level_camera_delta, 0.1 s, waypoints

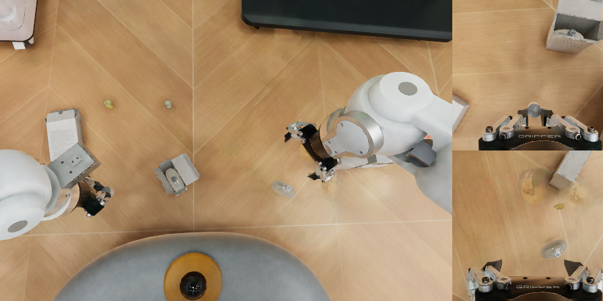R 230 591 120, 0 100 0, 53 0 -85, 87. L -193 651 46, 10 99 9, 68 0 -73, 19. Camera 776, 11 97 22, 99 -11 0

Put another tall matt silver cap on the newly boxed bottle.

R499499499499500500501 L511451503500505499493
